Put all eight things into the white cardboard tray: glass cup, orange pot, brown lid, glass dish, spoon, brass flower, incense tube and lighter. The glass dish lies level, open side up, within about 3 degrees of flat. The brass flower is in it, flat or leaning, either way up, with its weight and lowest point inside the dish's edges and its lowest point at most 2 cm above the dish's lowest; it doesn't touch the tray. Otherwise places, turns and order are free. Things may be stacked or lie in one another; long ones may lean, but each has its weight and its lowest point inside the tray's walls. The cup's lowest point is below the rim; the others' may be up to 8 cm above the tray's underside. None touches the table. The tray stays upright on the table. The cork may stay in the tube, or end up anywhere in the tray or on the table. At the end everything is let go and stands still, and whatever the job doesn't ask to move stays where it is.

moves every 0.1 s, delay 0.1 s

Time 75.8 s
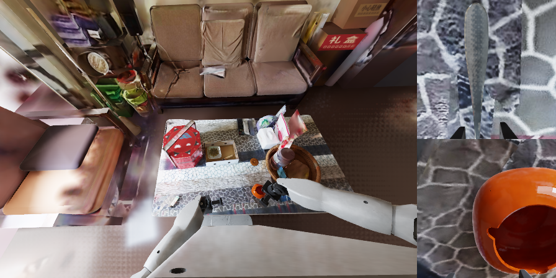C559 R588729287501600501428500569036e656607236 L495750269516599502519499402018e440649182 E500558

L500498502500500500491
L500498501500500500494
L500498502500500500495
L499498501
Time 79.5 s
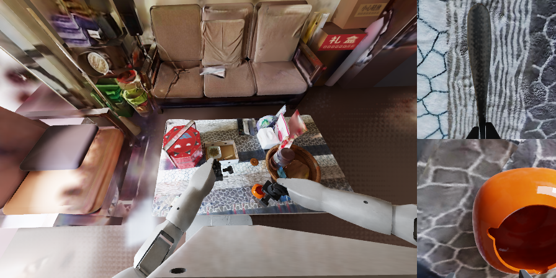C559 R588729287501600501428500569036e656607236 L512725311518598495516492402004e456654219 E500558

L515499535
L514493528
L515493526500500499500
L515499528e523493528
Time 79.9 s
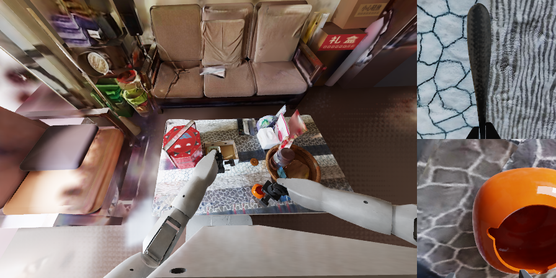C559 R588729287501600501428500569036e656607236 L515725322518598494516491402004e460653229 E500558

L517501533498501500500e525490535
L515494526
L515493528
L515498530500501499500
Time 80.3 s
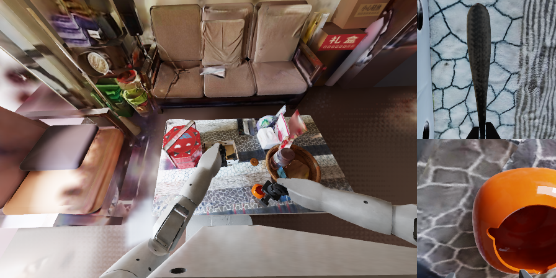C559 R588729287501600501428500569036e656607236 L521725333518598492514489402004e468650241 E500558

L514503530
L513496525500500500500
L512495523500500500500e508487527
L510501519e506487525
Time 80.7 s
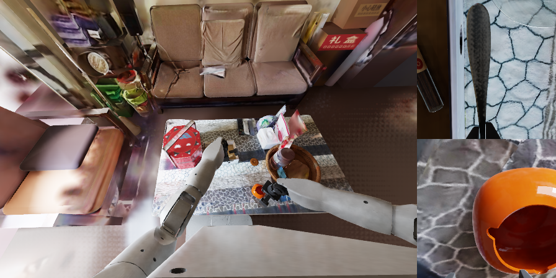C559 R588729287501600501428500569036e656607236 L525727342519598489514486402004e473646251 E500558

L505504518
L504501516
L507499511
L508499509500501499500
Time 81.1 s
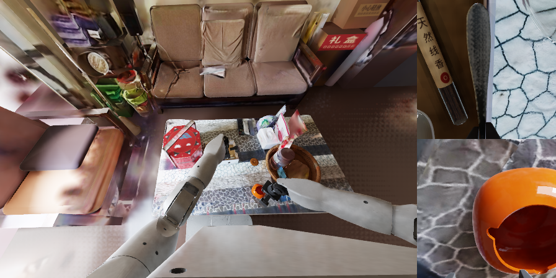C559 R588729287501600501428500569036e656607236 L526729347518598489514486402004e476642258 E500558

L506500508e502491514
L504499509e500491514
L501499510
L499500510
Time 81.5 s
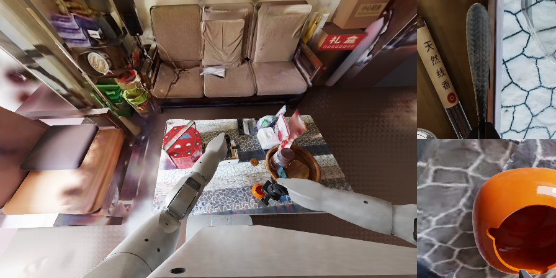C559 R588729287501600501428500569036e656607236 L528730349518598488513486402004e477640262 E500558

L501499505
L504497502
L504497501
L502498501
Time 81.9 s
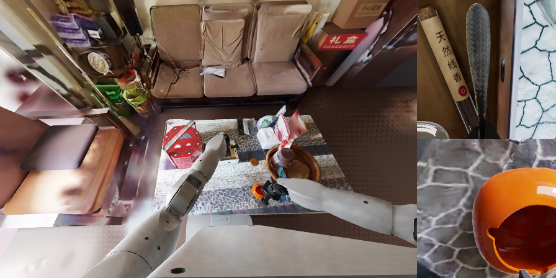C559 R588729287501600501428500569036e656607236 L528731350518598488513485402004e478639264 E500558

L502498502
L501497502
L501497501
hold
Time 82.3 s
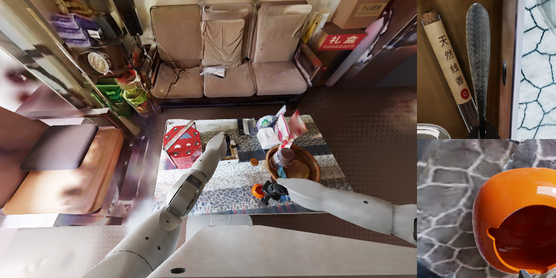C559 R588729287501600501428500569036e656607236 L528731351518598489513486402004e478639264 E500558

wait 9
L501508500
L501516500
L503517497
L506509499
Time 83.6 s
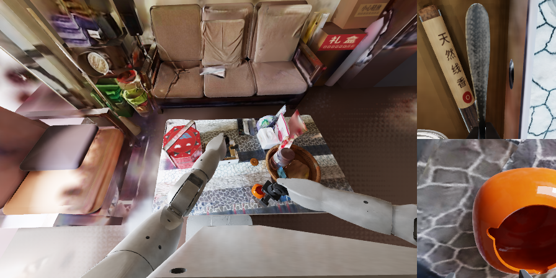C559 R588729287501600501428500569036e656607236 L527737350518598488514486402004e480638265 E500558

L505506500
L504504502e503491511
L503504502e501491511
L499504502
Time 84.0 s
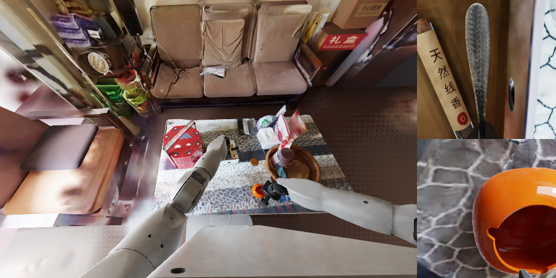C559 R588729287501600501428500569036e656607236 L531740349519597488513486402004e482636267 E500558

L497504503
L500505501
L503503500
L505499501499500500514
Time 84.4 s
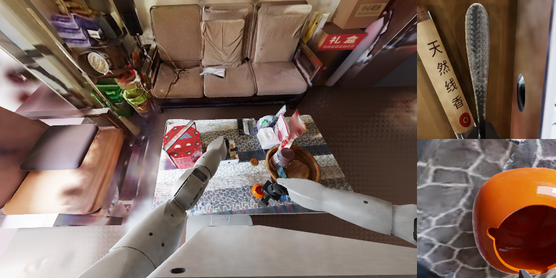C559 R588729287501600501428500569036e656607236 L528743350518598489514486402004e483634269 E500558

L503497501499500499509
L503495503
L501497501
L501497501
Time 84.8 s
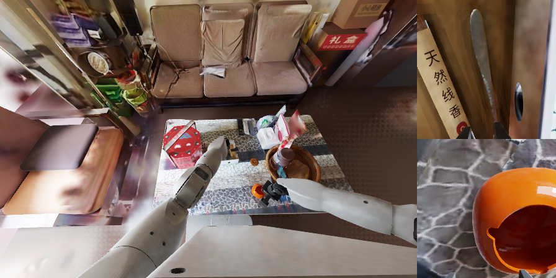C559 R588729287501600501428500569036e656607236 L529743350519597488513485402014e485633271 E500558

L500497501
L500497501
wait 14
L499491501
L497483502
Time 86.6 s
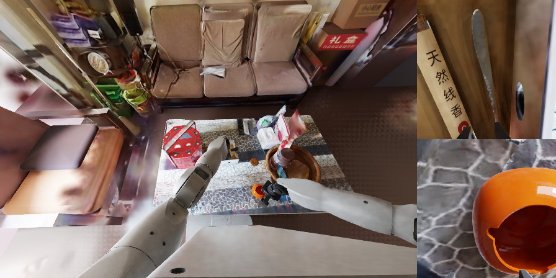C559 R588729287501600501428500569036e656607236 L530742350519597487513485402014e484634270 E500558

L486474499501498501500
L474471491501495502500
L464480480501493501504e445526465
L461489475501493501500e448523463
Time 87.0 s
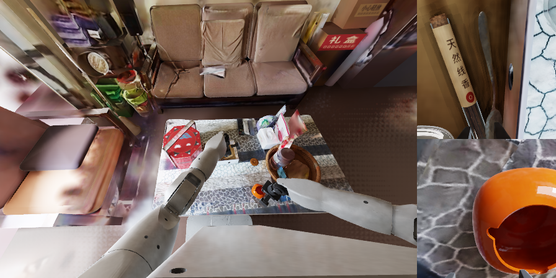C559 R588729287501600501428500569036e656607236 L527730351520597490517487402014e474639264 E500558

L459493472501493501500
L472497479501495501500
L475499479500495501500
L476496478501493501500
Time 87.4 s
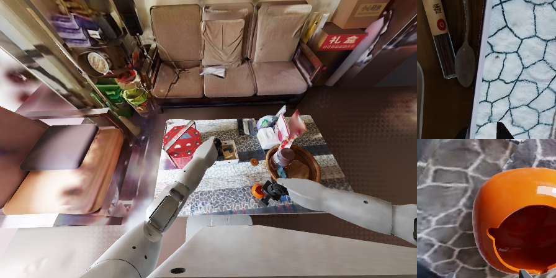C559 R588729287501600501428500569036e656607236 L514728341520598492527487404017e457647249 E500558

L472492477502493500500
L474500479500495501500
L473504478500495502507e490507469
L473500478501493501507e493507464
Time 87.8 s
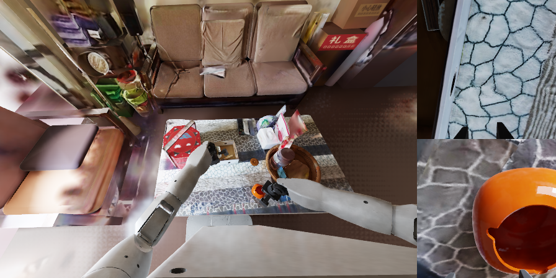C559 R588729287501600501428500569036e656607236 L505725335520598496534489406018e450650240 E500558

L475497472501493500500
L484502474499496500500
L477503476499495501500
L472499478501493501500e498503464
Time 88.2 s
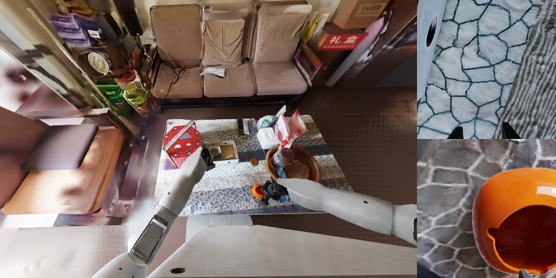C559 R588729287501600501428500569036e656607236 L497725325520598498542490410023e447652226 E500558

L468497477502492501500e500503457
L481503475499495500500
L489504470498496499507
L481500473500494500507e505500464
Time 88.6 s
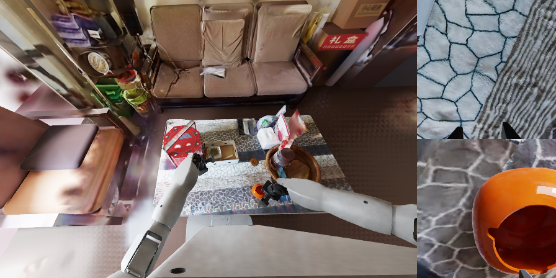C559 R588729287501600501428500569036e656607236 L487725317519598500550491414026e446653214 E500558

L470498477502492501500e507499460
L480502478500495501500
L489504473499497500500
L481501474501495500500e512497466
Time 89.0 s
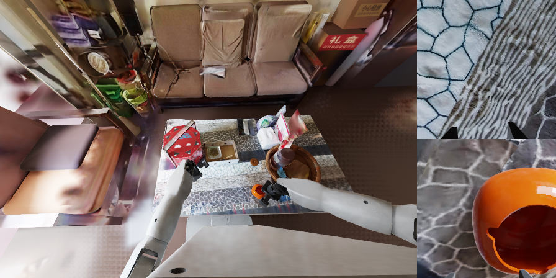C559 R588729287501600501428500569036e657607236 L478725309518598503557492418029e448653202 E500558

L471498476502492501500e516496462
L483502477500494501500
L492503474499496499507
L481501475500494500507e516494471
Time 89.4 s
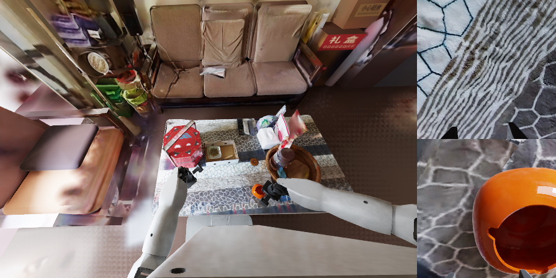C559 R588729287501600501428500569036e657607236 L469724302516598507563495423030e451653192 E500558

L470499476501492501500e520493469
L484502478500495500500
L491503476500496499500
L480501476501494501500e516493477
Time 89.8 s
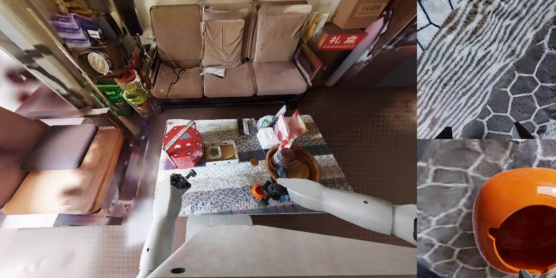C559 R588729287501600501428500569036e657607236 L460725294515598509570496429035e456651183 E500558

L470500475501492502500e518492475
L484502479500495500500
L489502479500496499507
L479501477500494501508
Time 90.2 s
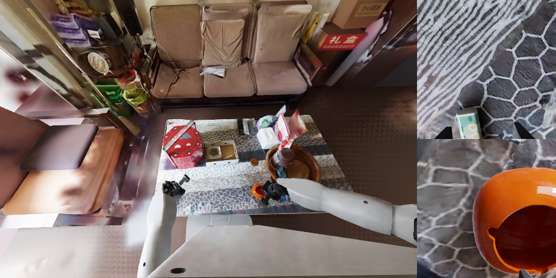C559 R588729287501600501428500569036e657607236 L452725286514598511576496435038e461649174 E500558

L471501476501492502500e510491481
L480503478500495501500e510492485
L489504483500496500500
L492505487500497500500
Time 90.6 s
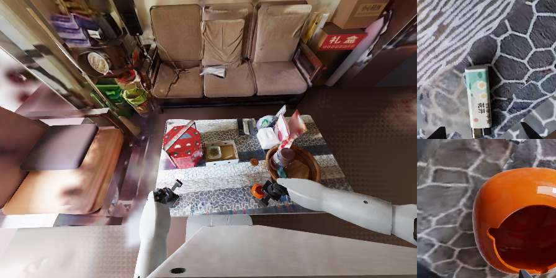C559 R588729287501600501428500569036e657607236 L442726278511599513581499441042e463647170 E500558

L488505488500496500500
L488504489500497501500
L492503489500497501500
L496503491
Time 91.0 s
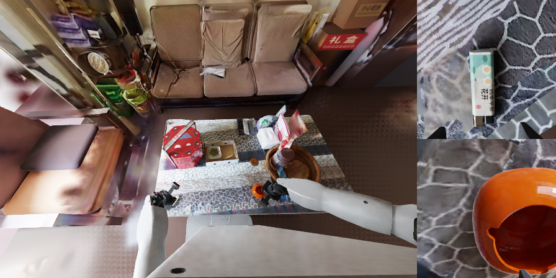C559 R588729287501600501428500569036e657607236 L438727275509599514584500445042e464646167 E500558

L496502493
L494502494500498500500
L493502493
L494502493e496496494
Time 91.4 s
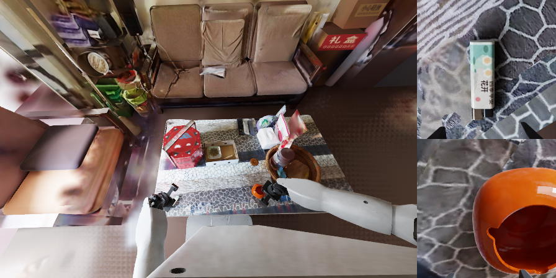C559 R588729287501600501428500569036e657607236 L435728273509598515585500447042e465645166 E500558

L498501494e495496495
L497500496
L497500498
L498499498
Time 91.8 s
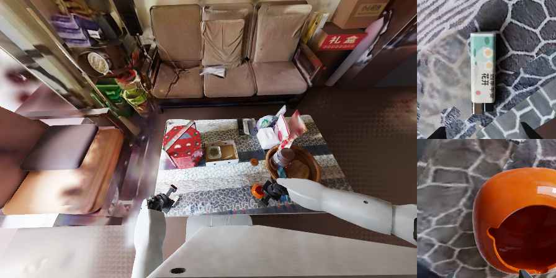C559 R588729287501600501428500569036e657607236 L435729272510598515585499447042e464645165 E500558

L499499498
hold
hold
hold
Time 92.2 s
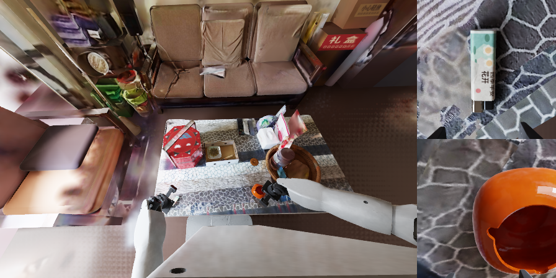C559 R588729287501600501428500569036e657607236 L435729271510598514585499447042e464645166 E500558

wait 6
L501513503
L503527505
L506531506
L507519509
L506514508e494502508
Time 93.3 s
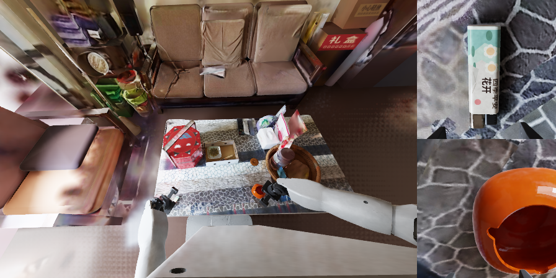C559 R588729287501600501428500569036e657607236 L435740271509599513585499447042e464646169 E500558

L504513506e491501506
L501513504
L497509504
L499506505
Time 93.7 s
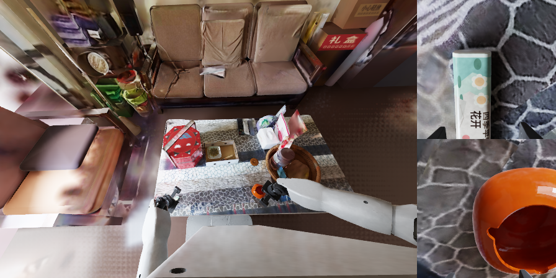C559 R588729287501600501428500569036e657607236 L437746273509599513585499447042e463647171 E500558

L500505506
L501505505e494500504
L501503504e492499502
L499502503
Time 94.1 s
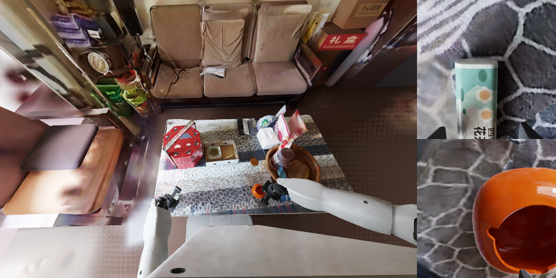C559 R588729287501600501428500569036e657607236 L438748274510598514585499447042e462648173 E500558

L498503503
L499502503
L500500504500500500494
L500498504501500500494
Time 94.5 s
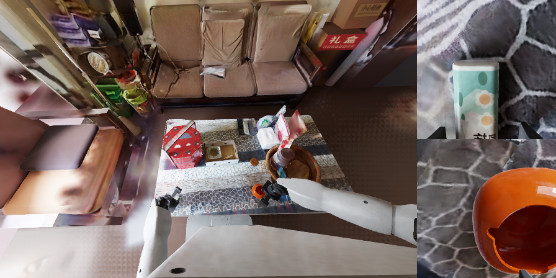C559 R588729287501600501428500569036e657607236 L437750273509599513585499447040e461648173 E500558

L500497504501500500488
L500497503500500500488
L500498502500500500488
L500498502500500500488
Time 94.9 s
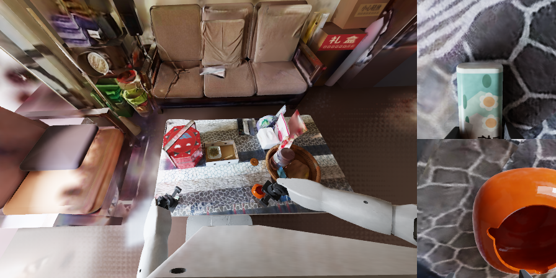C559 R588729287501600501428500569036e657607236 L437750274509599514585500447023e461648173 E500558

L500498501500500500488
L500498501500500500488
L500498500500500500494
L501498500500500500494
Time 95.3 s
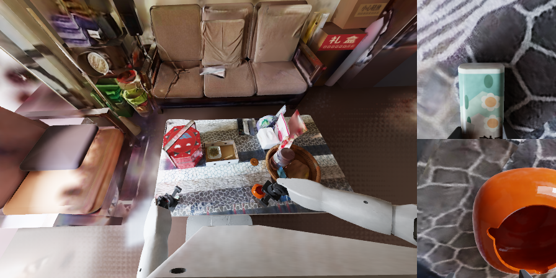C559 R588729287501600501428500569036e657607236 L437750275509599514585500447023e461648174 E500558

L501498500500500500494
L500499500500500500504
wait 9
L500498500
L500498500
L500491500
L500484500
L504472502500503499500
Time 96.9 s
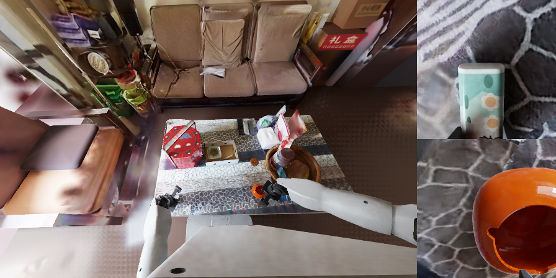C559 R588729287501600501428500569036e657607236 L437747276509598515585500447023e460648173 E500558

L507465502499505499500
L517463511499508500500
L526464521499510500500
L531473524500510499500
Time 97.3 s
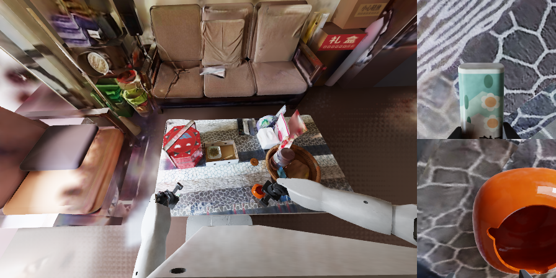C559 R588729287501600501428500569036e657607236 L445735279513599511579496439023e457648172 E500558

L525480528501508500500
L523484525500507500500e507506520
L524487524499507500500e511506522
L531490525500507498500
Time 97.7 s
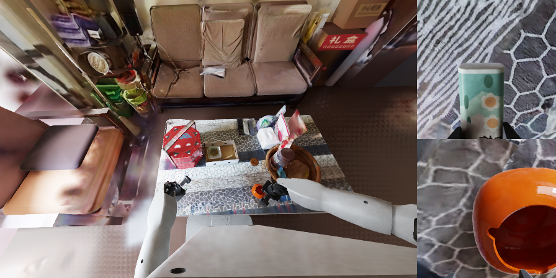C559 R588729287501600501428500569036e657607236 L453728289512599509572497431023e456650179 E500558

L534491525500507498500
L528492525500507499500
L527493525500507499500e515505526
L528494525499507499500e518504527
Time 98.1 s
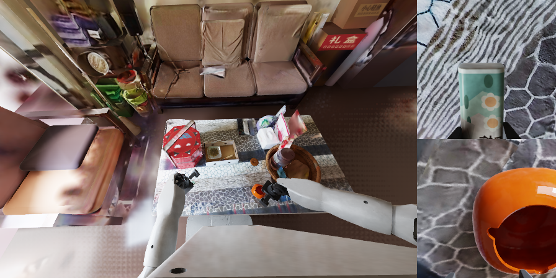C559 R588729287501600501428500569036e657607236 L465726297516598507565495424023e458652187 E500558

L521495517500503499500
L523495517500504499500
L524497518499506499500
L529497523499507499500
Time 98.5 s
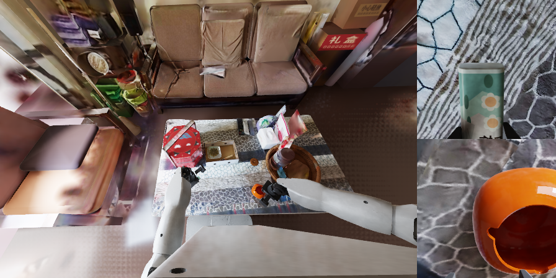C559 R588729287501600501428500569036e657607236 L475726305517598504559493419023e463654196 E500558

L518495519500504499500e510500519
L518495518500504500500
L526498519499506499500
L531499521499507499500
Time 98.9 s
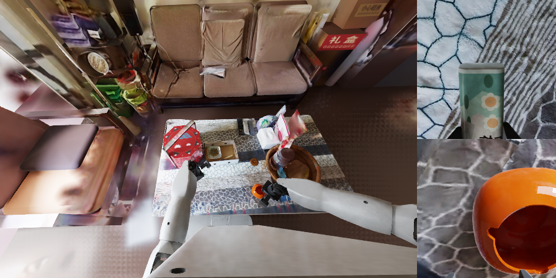C559 R588729287501600501428500569036e657607236 L481726312517598503554493416023e465655204 E500558

L520495518500504499500
L519495518500504499500
L524498519499506499500
L530500522498508500500
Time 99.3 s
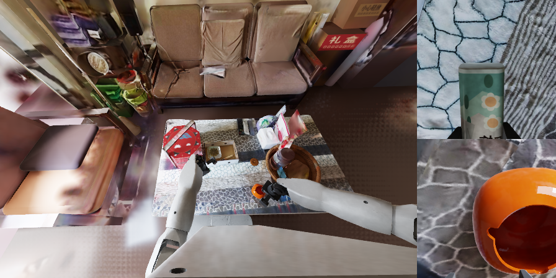C559 R588729287501600501428500569036e657607236 L491726320519598499546491412023e468655214 E500558

L523495518500505499500
L522494519501504499500
L524498520499505499500e502495528
L529501521498507500500e502493535
